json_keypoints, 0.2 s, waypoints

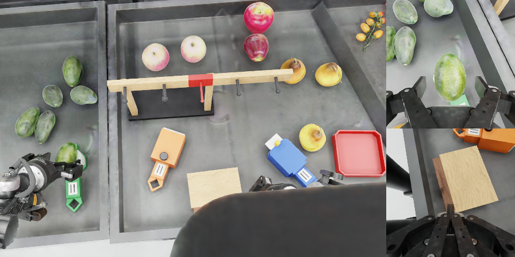R 226 -86 102, 9 49 -87, 99 -16 0, 0. L 352 391 89, 49 -12 -87, -24 -97 0, 81. Camera 101 48 1053, 33 0 -94, -1 -100 0
{"right": {"points": [215.8, -144.4, 206.5, 216.1, -84.2, 102.2, 235.8, -87.4, 102.3]}, "left": {"points": [293.2, 405.4, 193.2, 339.6, 342.0, 89.3, 363.6, 440.5, 89.4]}}

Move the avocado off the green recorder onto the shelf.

{"right": {"points": [201.8, -126.7, 207.6, 200.1, -66.4, 103.4, 219.9, -68.9, 103.5]}, "left": {"points": [298.2, 404.5, 186.2, 345.1, 341.9, 82.3, 368.8, 439.3, 82.6]}}
